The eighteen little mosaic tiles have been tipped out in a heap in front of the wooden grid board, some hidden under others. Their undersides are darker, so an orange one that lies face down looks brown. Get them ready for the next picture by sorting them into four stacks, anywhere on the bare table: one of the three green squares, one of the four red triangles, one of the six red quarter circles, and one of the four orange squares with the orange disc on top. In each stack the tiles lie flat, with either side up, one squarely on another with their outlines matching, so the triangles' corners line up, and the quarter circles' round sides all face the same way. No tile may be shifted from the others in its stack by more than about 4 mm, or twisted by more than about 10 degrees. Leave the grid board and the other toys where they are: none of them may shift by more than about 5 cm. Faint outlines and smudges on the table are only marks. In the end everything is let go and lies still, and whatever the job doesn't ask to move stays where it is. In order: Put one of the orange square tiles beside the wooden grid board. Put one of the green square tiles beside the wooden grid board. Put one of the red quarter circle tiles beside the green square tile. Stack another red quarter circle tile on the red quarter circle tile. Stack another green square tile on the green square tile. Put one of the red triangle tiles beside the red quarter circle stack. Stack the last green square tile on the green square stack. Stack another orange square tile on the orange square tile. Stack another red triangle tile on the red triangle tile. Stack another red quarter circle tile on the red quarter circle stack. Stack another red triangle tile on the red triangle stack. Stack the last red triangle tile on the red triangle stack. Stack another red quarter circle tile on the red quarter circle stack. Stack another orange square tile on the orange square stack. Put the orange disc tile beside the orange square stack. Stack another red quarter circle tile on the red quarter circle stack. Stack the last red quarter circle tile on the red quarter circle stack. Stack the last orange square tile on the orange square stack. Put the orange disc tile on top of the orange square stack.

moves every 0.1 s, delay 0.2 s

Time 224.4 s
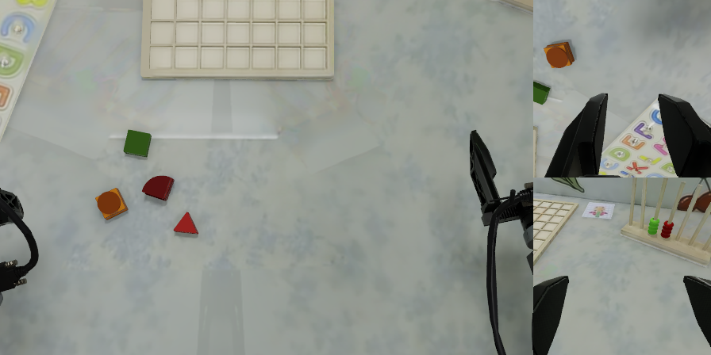C582 R561645283483531594598501517082e556634197 L437647261499600499404499472037e422585225

hold
hold
hold
hold
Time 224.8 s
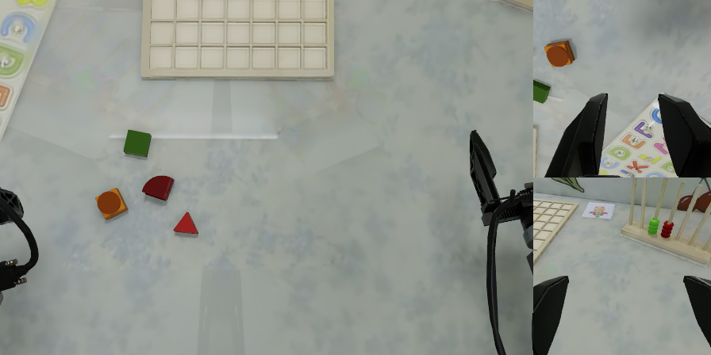C582 R561645283483531594598501517082e556634197 L437647261499600499404499472037e422585225

hold
hold
hold
hold
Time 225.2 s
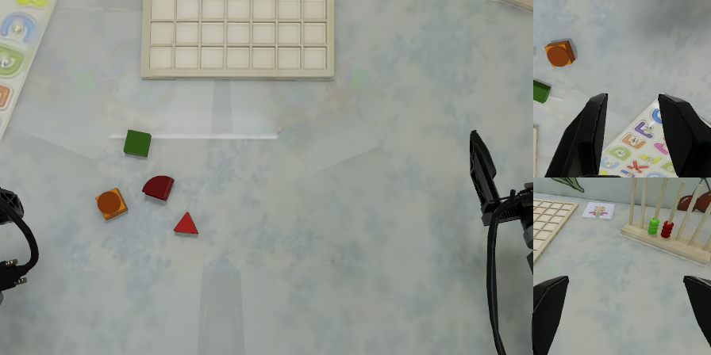C582 R561645283483531594598501517082e556634197 L437647261499600499404499472037e422585225

hold
hold
hold
hold
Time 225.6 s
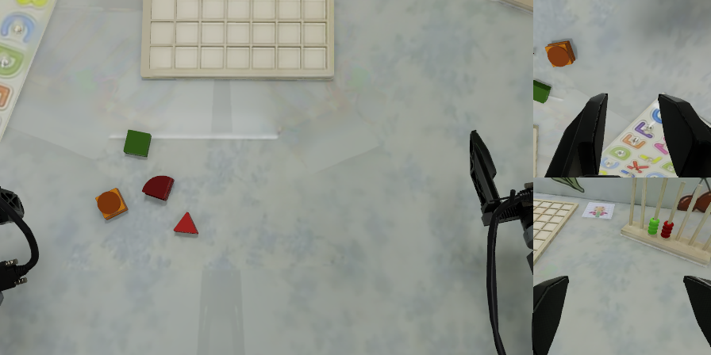C582 R561645283483531594598501517082e556634197 L437647261499600499404499472037e422585225

done
